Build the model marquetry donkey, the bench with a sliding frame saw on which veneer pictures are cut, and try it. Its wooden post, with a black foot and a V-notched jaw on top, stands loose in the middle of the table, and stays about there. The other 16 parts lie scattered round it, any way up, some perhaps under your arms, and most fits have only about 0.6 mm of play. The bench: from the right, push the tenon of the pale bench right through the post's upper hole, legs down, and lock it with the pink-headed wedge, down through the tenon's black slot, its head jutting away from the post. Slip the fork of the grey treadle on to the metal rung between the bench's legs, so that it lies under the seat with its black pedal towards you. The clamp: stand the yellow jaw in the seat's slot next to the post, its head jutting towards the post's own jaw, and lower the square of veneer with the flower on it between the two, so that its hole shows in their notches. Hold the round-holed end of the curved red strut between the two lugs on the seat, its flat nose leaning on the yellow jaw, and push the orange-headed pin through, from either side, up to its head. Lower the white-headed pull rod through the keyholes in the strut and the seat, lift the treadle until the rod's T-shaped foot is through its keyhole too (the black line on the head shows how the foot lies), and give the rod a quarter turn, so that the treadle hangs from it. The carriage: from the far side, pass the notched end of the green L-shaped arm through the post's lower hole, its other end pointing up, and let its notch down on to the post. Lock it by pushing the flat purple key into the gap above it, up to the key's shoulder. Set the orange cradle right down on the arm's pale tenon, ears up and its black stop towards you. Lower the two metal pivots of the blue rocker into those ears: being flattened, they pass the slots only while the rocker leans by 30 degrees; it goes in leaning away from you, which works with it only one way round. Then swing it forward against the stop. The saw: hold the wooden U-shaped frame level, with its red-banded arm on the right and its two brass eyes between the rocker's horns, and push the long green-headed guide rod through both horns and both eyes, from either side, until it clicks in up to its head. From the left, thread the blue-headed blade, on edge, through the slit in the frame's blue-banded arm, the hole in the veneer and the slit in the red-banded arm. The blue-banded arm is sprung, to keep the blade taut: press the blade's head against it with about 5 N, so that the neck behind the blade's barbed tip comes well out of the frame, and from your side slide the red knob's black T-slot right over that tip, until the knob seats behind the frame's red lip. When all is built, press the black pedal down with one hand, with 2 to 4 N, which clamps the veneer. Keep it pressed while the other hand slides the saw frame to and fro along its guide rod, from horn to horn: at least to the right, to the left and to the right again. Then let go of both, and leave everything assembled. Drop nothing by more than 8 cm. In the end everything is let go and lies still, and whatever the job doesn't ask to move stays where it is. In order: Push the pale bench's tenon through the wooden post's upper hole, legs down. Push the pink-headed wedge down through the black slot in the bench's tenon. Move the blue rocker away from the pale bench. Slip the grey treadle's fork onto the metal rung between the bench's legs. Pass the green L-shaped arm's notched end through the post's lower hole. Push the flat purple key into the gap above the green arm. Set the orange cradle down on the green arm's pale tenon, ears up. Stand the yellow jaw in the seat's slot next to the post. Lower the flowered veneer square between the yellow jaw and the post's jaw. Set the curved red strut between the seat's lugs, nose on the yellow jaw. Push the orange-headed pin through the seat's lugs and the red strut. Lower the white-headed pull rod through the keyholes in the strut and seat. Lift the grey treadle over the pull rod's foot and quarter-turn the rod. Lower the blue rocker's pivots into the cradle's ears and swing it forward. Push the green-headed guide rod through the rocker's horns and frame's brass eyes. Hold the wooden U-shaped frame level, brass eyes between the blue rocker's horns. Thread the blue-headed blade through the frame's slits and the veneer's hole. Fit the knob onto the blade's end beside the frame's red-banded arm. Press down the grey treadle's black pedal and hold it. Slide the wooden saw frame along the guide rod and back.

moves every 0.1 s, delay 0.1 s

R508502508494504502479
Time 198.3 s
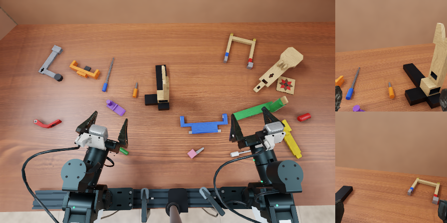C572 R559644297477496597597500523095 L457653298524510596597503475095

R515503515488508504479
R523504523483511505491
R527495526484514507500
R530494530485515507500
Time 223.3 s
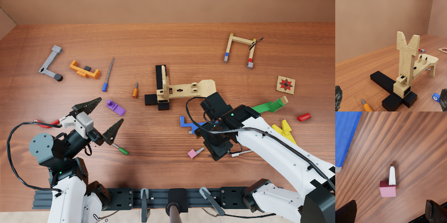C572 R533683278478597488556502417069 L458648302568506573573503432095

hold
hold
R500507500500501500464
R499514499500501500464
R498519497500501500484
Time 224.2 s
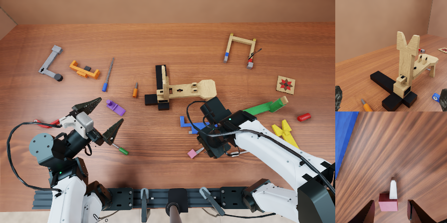C572 R533691278477597490555505417034 L458648302568506573573503432095

R497514495
R497513495
R497510496
R497510496
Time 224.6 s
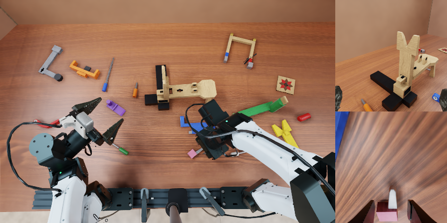C572 R532694277477597490555504416034 L458648302568506573573503432095

R497511497
R498512496
R498509496
R498506496
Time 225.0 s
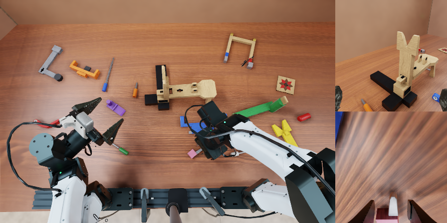C572 R532696277477597490555504416034 L458648302568506573573503432095

R498504497
R498504497
R498504497
R499503498
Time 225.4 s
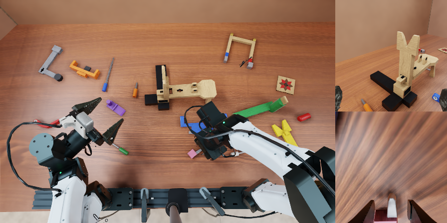C572 R532696276478597489555503416034 L458648302568506573573503432095

R500502499
hold
hold
R500500500500499500466
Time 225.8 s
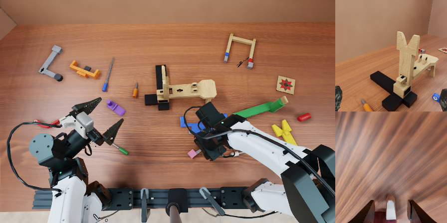C572 R532697276478597488554502416034 L458648302568506573573503432095

R500500500500500500466
R500500500501499500490
R500500500500500500492
R500500500500500500492
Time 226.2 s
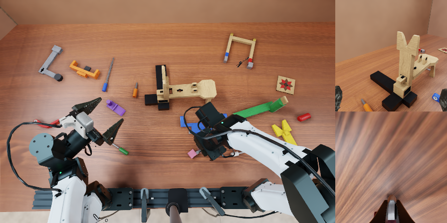C572 R531697276478597488554502416008 L458648302568506573573503432095

R500500500500500500492
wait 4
R500489500 L504502501492502496460
R500477500 L508504501485503492460
R494464506501498502492 L509497501486504493466
R482454519505496506492 L510488502490504496484
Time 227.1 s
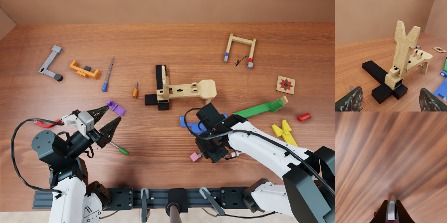C572 R533693273481597483554496416008 L460654301570513571572483433047

R479455523506495508492 L509486502493504497493
R475459522505492509492 L509487501494504497500
R470462523503489511492 L509488500492504497500
R467463525503488512492 L510488498491504496500
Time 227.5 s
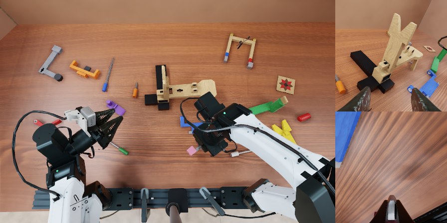C572 R527681280477596486559502419008 L463655299573519566568466435041

R466466523501487511492 L511487498493504497500
R467466521500487511492 L511487498492504496500
R466465522501487512492 L511488498491504495500
R466465522501487512492 L511488498489504494500
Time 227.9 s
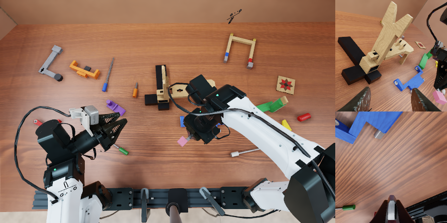C572 R518672287471594482567506426008 L467656296576524560563453439041

R466464522501486512492 L513488497488505493500
R472471517501488511492 L511488499491504495500
R475475514501490510492 L511489499489505494500
R478476512501491509492 L513491498484505492500
